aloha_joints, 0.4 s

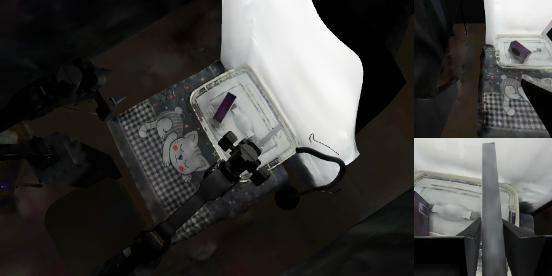R joints 11 139 131 -38 0 0, 625 -127 139, 69 13 -71, 18 -98 -1, 16. L joints -1 70 74 -43 0 0, 358 245 277, 77 -1 -64, -1 -100 0, 85. Camera 413 -182 1284, 9 14 -99, 85 -52 0
[-0.009, 1.226, 1.284, -0.745, -0.001, -0.001, 0.99, 0.195, 2.422, 2.288, -0.664, 0.001, 0.009, 0.19]

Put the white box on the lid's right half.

[-0.009, 1.226, 1.284, -0.745, -0.001, -0.001, 0.99, 0.191, 2.463, 2.307, -0.682, 0.004, 0.012, 0.00]
